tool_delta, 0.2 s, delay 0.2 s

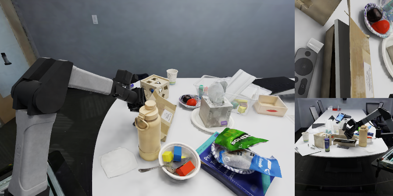R -24 441 593, 58 65 50, 81 -51 -29, 37. Camera 549, -2 53 85, 100 3 0

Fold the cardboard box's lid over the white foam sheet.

R554510432497508502514
